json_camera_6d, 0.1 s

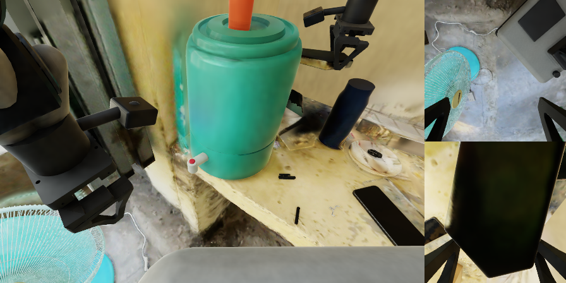R 321 -212 538, 0 70 71, 27 -69 67, 72. L -155 70 285, 1 65 76, 72 52 -46, 89. Base. Camera 500, 0 -71 -71
{"right": {"position": [0.321, -0.212, 0.538], "rotation": [-0.962, -0.194, 0.191, 0.272, -0.688, 0.673], "gripper": 0.072}, "left": {"position": [-0.155, 0.070, 0.285], "rotation": [0.694, -0.551, 0.463, 0.720, 0.521, -0.458], "gripper": 0.089}, "base": [0.000, 0.000, 0.000]}

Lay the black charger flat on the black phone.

{"right": {"position": [0.327, -0.193, 0.518], "rotation": [-0.938, -0.246, 0.244, 0.346, -0.664, 0.663], "gripper": 0.047}, "left": {"position": [-0.155, 0.070, 0.285], "rotation": [0.694, -0.551, 0.463, 0.720, 0.522, -0.458], "gripper": 0.089}, "base": [0.000, 0.000, 0.000]}
